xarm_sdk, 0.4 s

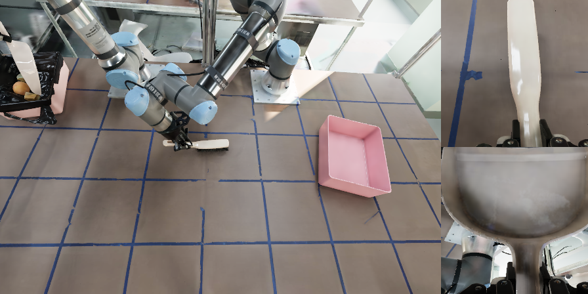R 81 -778 278, -40 60 -69, -83 -55 0, 27. L 418 -79 66, -4 42 -91, 100 9 -1, 23. Camera 860 -6 820, -50 8 -86, 2 100 8
right.set_servo_cartesian([81.3, -778.4, 277.6, 179.9, 46.4, -56.7])
right.set_gripper_position(266)
left.set_servo_cartesian([418.0, -79.3, 66.4, -179.6, -24.9, 95.2])
left.set_gripper_position(221)

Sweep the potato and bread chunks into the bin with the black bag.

right.set_servo_cartesian([84.3, -783.9, 280.4, 179.9, 48.2, -56.7])
right.set_gripper_position(0)
left.set_servo_cartesian([417.8, -78.3, 61.3, -179.5, -25.0, 95.3])
left.set_gripper_position(3)
